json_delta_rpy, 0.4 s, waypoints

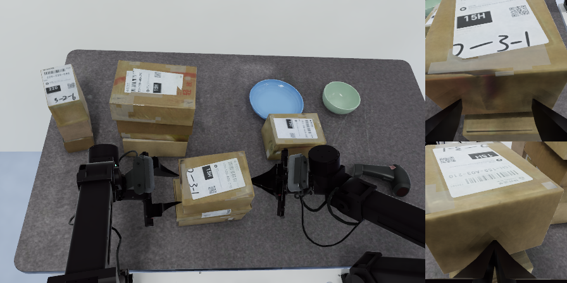R 230 -22 178, 25 88 -41, 97 -23 10, 0. L 218 170 172, 16 -86 -48, -98 -8 -20, 64. Camera -116 189 911, 53 -14 -84, -8 -99 11

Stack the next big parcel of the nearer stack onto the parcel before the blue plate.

{"right": {"position": {"x": -5.7, "y": 7.5, "z": 9.5}, "rotation": {"roll": 2.0, "pitch": -1.0, "yaw": 2.5}}, "left": {"position": {"x": -1.5, "y": -7.6, "z": 12.3}, "rotation": {"roll": -3.6, "pitch": -1.0, "yaw": -1.1}}}
